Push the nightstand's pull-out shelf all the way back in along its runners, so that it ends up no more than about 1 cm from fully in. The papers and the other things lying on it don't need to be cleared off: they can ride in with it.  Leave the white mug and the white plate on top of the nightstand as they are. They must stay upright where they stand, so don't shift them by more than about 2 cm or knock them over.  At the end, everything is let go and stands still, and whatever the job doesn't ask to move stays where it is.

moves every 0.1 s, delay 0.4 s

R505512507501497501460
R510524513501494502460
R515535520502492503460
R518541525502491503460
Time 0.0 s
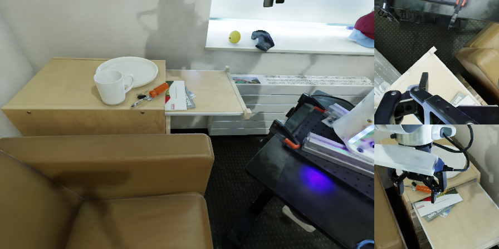C545 R554527385517597481438495421088e639428334

R519542526502490503460
R519542526502490503460
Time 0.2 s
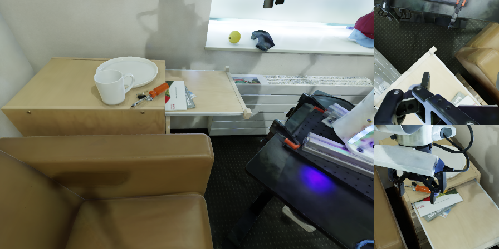C545 R554528385516597481439495421080e639428334

R518541526503489503460
R518541527503489504462
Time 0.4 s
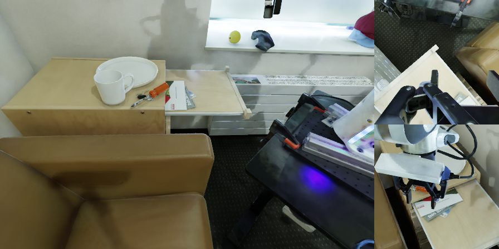C545 R556533387516597482442494418061e639428335

R517541526503489504472
R517541526503490504481
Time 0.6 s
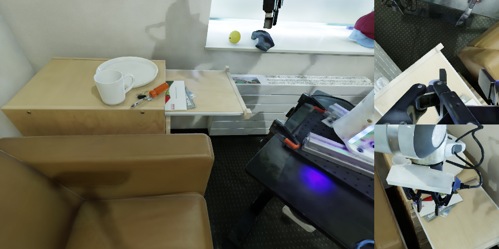C545 R558539391515597483446494416042e638428336

R516541526503490503491
R516541527503489503500
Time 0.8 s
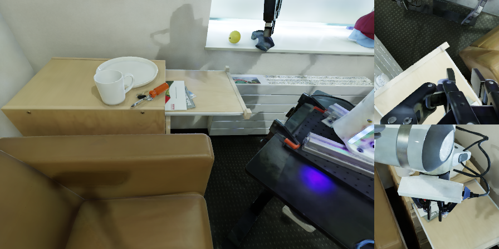C545 R560546394514598485450494413024e636427338

R515542527502489503500
R515542527502489503500
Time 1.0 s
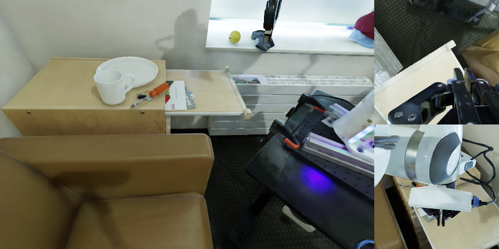C545 R562552398512598487455494411005e634427340

R515543527502489503500
R514543527503489503500
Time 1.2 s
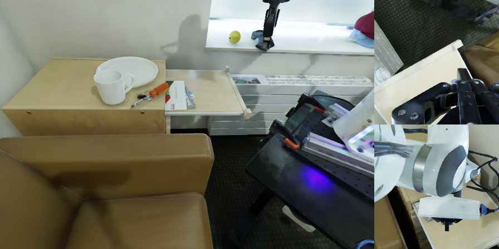C545 R565558401511599488459494409000e632427342

R513543527503489503500
R513543528503489502500
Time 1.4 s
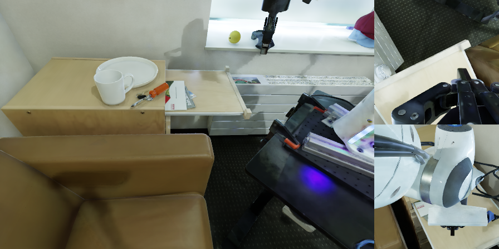C545 R566564404510599490464494407000e629427346

R512544528502489502500
R512544528502489503500
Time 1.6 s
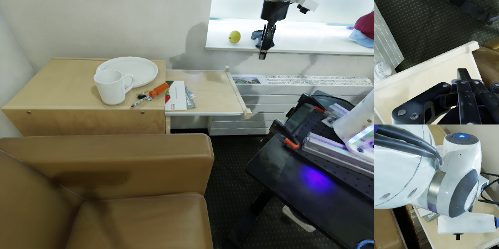C545 R568570408508599491469494405000e625428350

R510545529502490503500
R508545530502490503500
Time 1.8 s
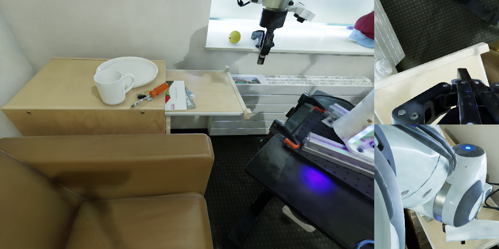C545 R570576411507599493474495404000e621429355

R506545531502491503500
R504546531502491504500
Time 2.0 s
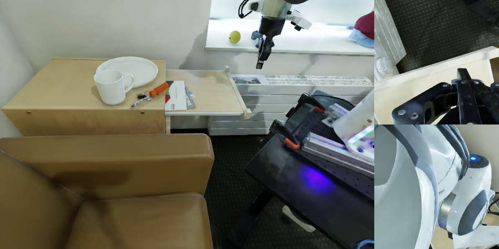C545 R572583414506600494479495402000e617430360

R501546530502490504500
R500547529502490504500
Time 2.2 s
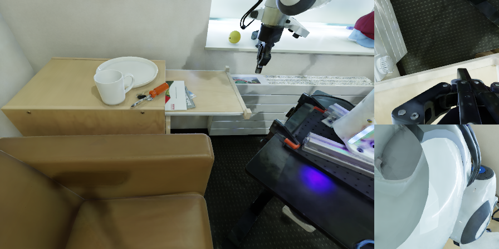C545 R574589417505600495484496401000e613433365

R498548529501490504500
R497548529501491504500
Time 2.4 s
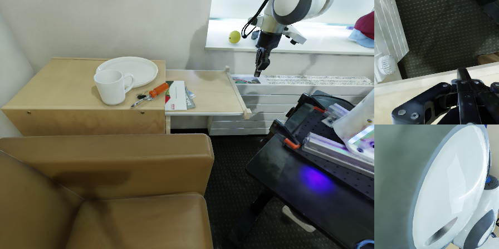C545 R575595421504600497489497401000e609436371

R494548530502491504500
R492549530502491505500
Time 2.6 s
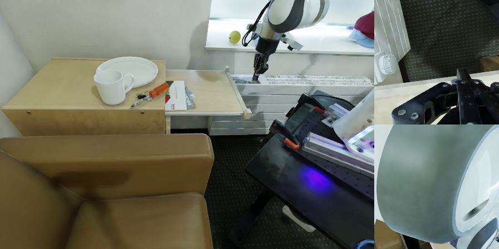C545 R576601425502600498494498400000e605440377

R487545526501493504500
R484541523501496503500
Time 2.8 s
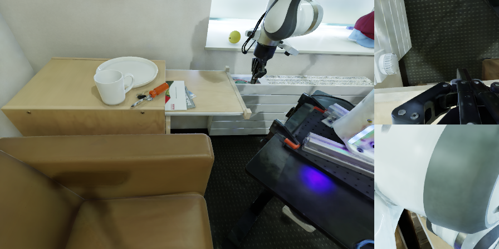C545 R577608428501600498499498400000e603444384

R478529518501497502500
R473519514
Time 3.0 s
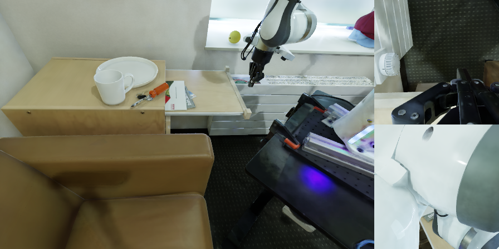C545 R577614431499600499503499400000e602450391

R469510509
R468504506501499502500
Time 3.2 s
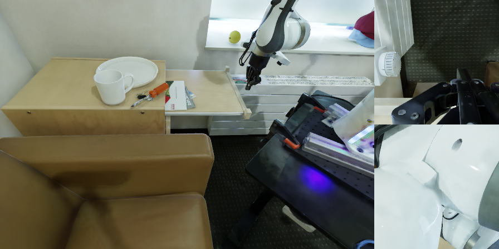C545 R576620434498600499506499400000e601455396

R466502503501500503500
R465501502500501503500
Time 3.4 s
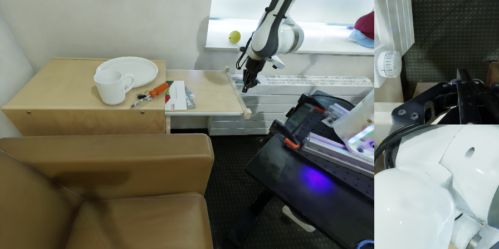C545 R573625436497600499507499400000e599460399

R460501502500501504500
R450500501499502505500
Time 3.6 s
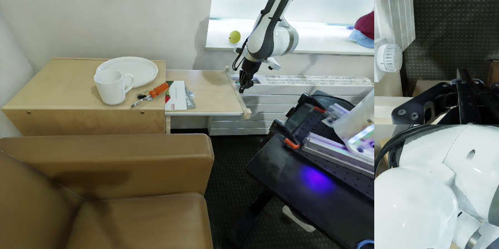C545 R569626437497600500509500400000e597462400

R442500500499502506500
R438500500499502506500
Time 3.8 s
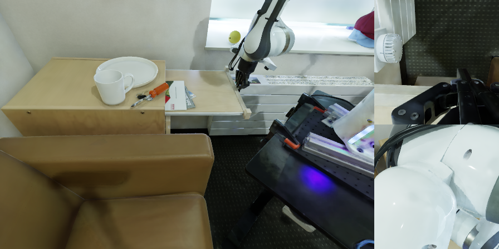C545 R565626436496600500510500400000e596462399

R437499500499502506500
R438499500499502506500
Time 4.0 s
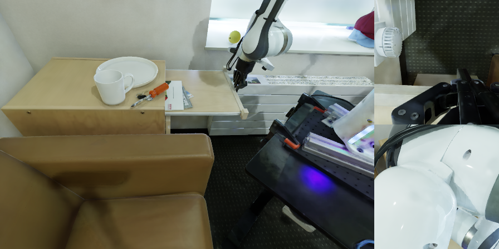C545 R562626436494600500510501400000e595463399

R438499500499502506500
R439498500499502506500
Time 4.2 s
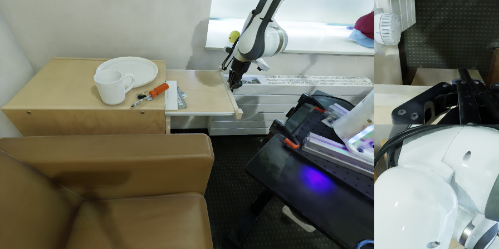C545 R555626436492600500510501400000e594464399

R439498500498502505500
R438497500498502505500
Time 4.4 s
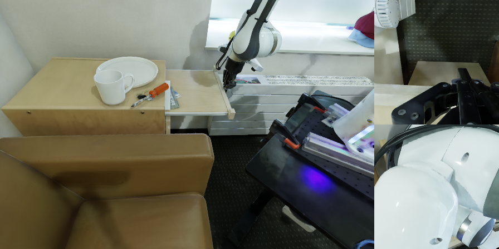C545 R548626435489599500510501400000e592465399

R438497500498502506500
R437497500499502506500
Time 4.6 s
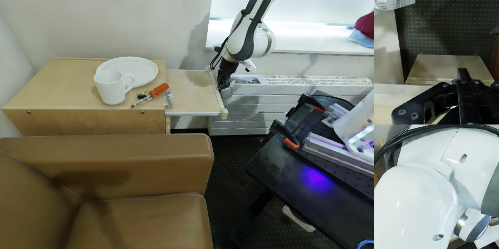C545 R541627434486599500510501400000e590467399

R437497500499502506500
R437497500498502506500
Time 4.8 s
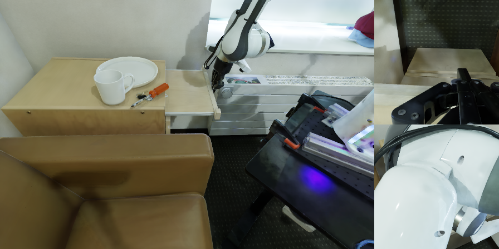C545 R534627434484599500510501400000e588468399

R437496500498502506500
R436496500498502506500
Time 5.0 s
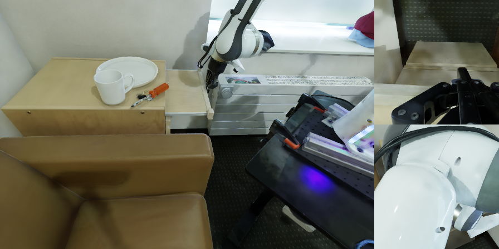C545 R526626433482598499510501400000e586470398

R436496500498502506500
R436496500498502507500
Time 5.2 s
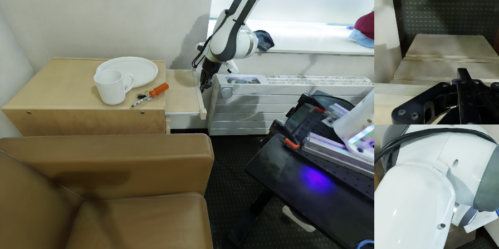C545 R519627433479598500509502400000e584472398

R450496501499502505500
R453496501499502505500
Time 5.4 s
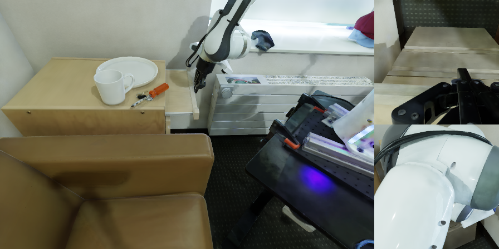C545 R512626432477597499509501400000e582474398

R457496501498502504500
R458496501498502504500
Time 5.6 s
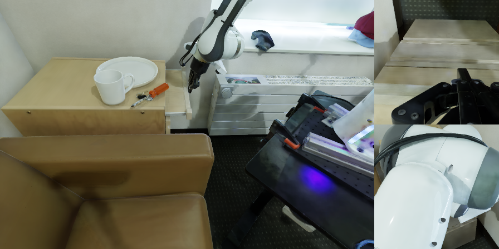C545 R505626432475597499509501400000e580477397

R466496501498501503500
R468496502499502503500
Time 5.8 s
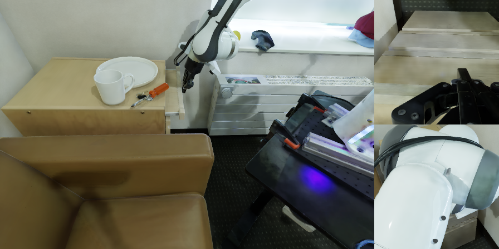C545 R499626431472596499509501400000e578479397

R471496502499502503500
R472496502499502503500
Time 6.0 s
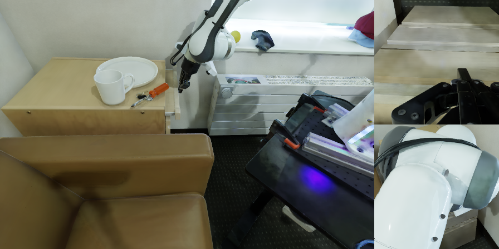C545 R495626431471596499509501400000e577480396

R473495502498502503500
R475495502498502503500
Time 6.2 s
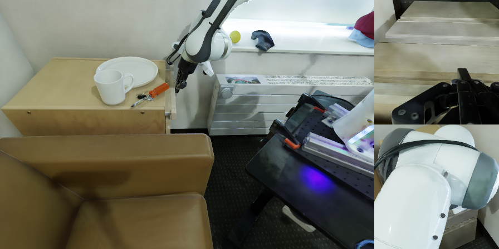C545 R491626431470595498510501400000e576482396

R476495502498502502500
R475495502499502502500
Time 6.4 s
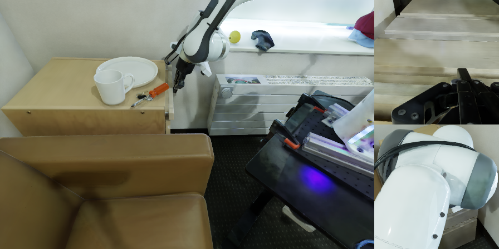C545 R489626430469595499510502400000e575483396

R473495502499502503500
R473495502499501503500
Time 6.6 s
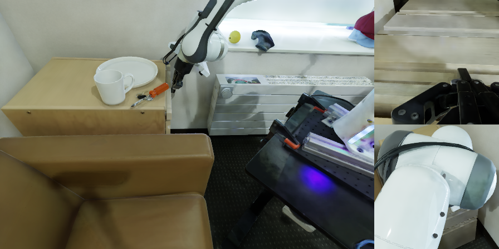C545 R487626430469595498510501400000e574483396

R473495502500501503500
R473495502500501503500
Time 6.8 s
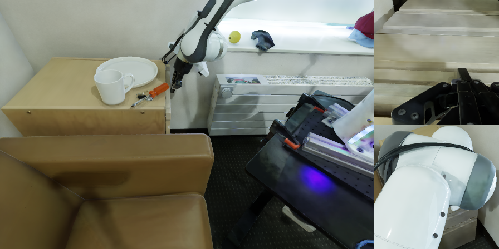C545 R487626430469595498509501400000e574484396

R473495502500501504500
R473495502500501504500
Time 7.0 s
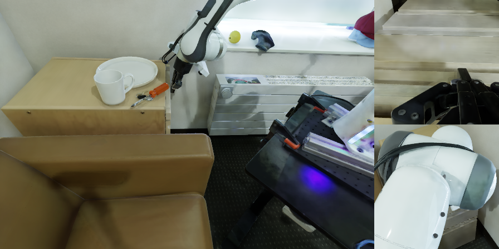C545 R487626430469595497509500400000e574484396

R473495502500501504500
R473495502500501504500
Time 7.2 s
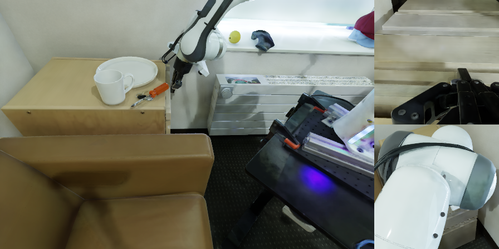C545 R487626430469595497509500400000e574484396

R473495502500501504500
R487494503500501504500
R502492504500501504500
R520480505500501504540
R537468506500501503540
R548449504500500501540
R551432501500500500540
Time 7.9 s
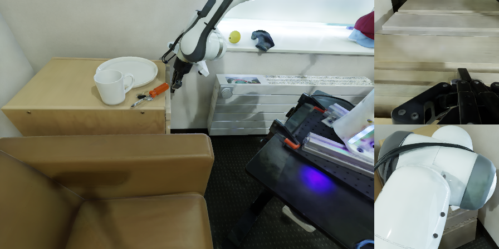C545 R487626430469595497509500400000e575484396

R539441497500499500540
R527458492500498499540
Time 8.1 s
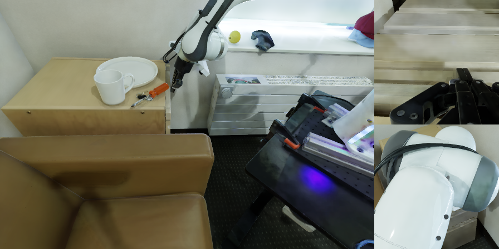C545 R488625431467594497508500400008e577483397

R519478489500498498540
R512491488499498498540
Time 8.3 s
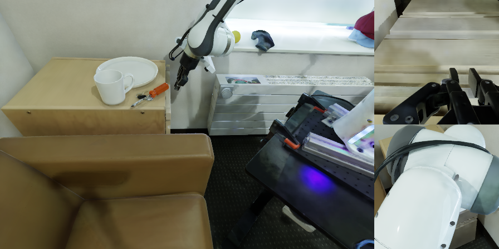C545 R494620434466594498507500400025e582478399

R509496491499498499532
R506496494499499499523
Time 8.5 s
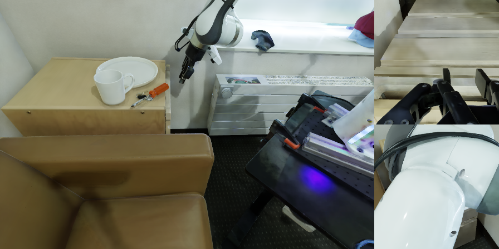C545 R498611435465594498506501400043e587470399

R505495497500499499514
R503494500500500500505
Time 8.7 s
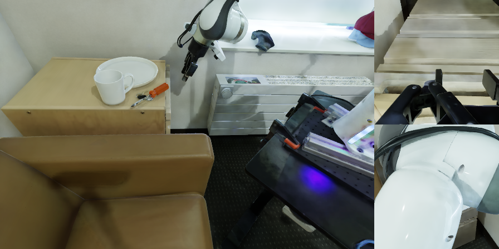C545 R500609434465594499507501400061e588467398

R502495500
R502498500
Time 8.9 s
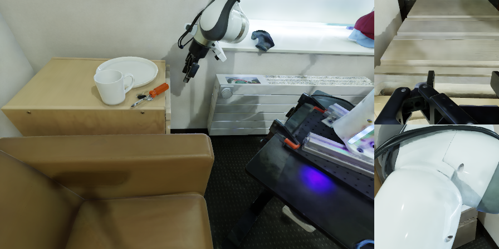C545 R501609433466594498508501400079e589466398

hold
hold
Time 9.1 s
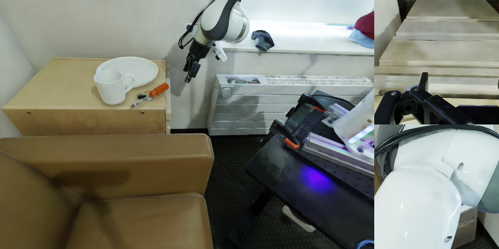C545 R501609432466594498508501400088e589466397

hold
hold
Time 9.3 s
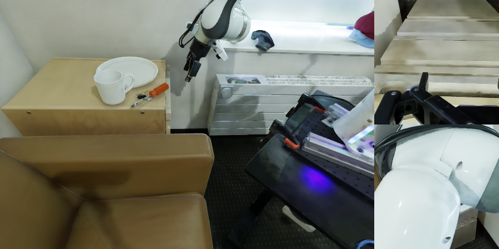C545 R502608432466594498508501400088e589465397

R498501500
R498501501
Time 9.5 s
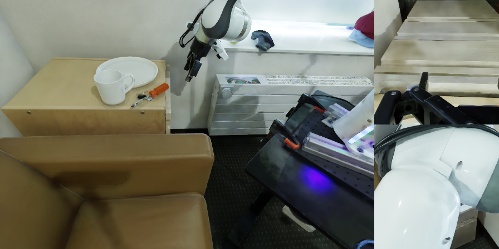C545 R502607432466594498508501400088e589465397

R498501501
R499501501
R499501501
R498501501
R498501501
R498501501
R498501501
R498501501
R498501501
R498501501
R499501501
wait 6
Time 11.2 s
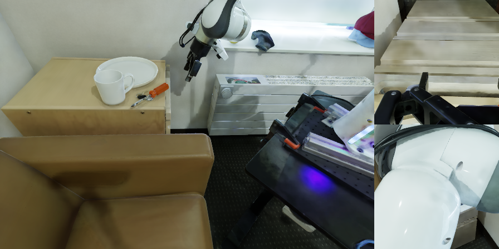C545 R502607432466594498508500400088e589465397

hold
hold
